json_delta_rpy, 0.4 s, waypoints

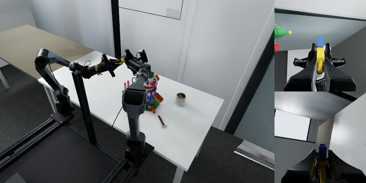R 309 12 385, 35 92 -17, 15 -24 -96, 24. L 273 26 375, 63 -72 29, -15 25 96, 13. Camera -458 -636 948, 63 45 -63, 59 -81 1

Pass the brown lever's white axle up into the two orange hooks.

{"right": {"position": {"x": -5.7, "y": -15.3, "z": 2.8}, "rotation": {"roll": 0.3, "pitch": 0.2, "yaw": 0.3}}, "left": {"position": {"x": 0.0, "y": 0.0, "z": 0.2}, "rotation": {"roll": 0.3, "pitch": 0.3, "yaw": 0.1}, "grip": 0.00}}
